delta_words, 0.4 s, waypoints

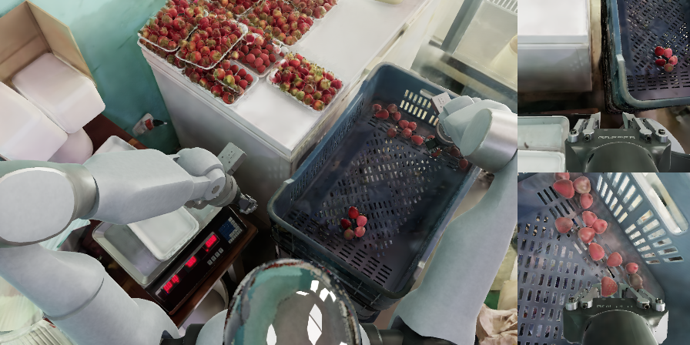R 500 1099 608, 18 95 25, 93 -25 27, 28. L -44 967 391, 29 94 20, 74 -9 -67, 38. Camera 1277, -2 90 44, 100 2 0

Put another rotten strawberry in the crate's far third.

R right 2 down 17 away 2 tipaway 0 open 15 L right 63 up 12 near 8 tipaway 1 cw 2 tipright 1 close 1
